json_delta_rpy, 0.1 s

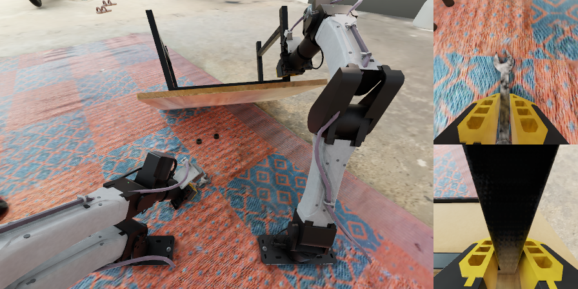R 531 -260 250, 58 8 -81, 14 -99 0, 21. L 178 86 18, 41 -50 -77, -78 -63 -1, 13. Camera -83 3 546, 66 -1 -75, -1 -100 0

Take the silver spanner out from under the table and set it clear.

{"right": {"grip": 0.00}, "left": {"rotation": {"roll": -0.1, "pitch": 0.1, "yaw": -0.1}, "grip": 0.00}}
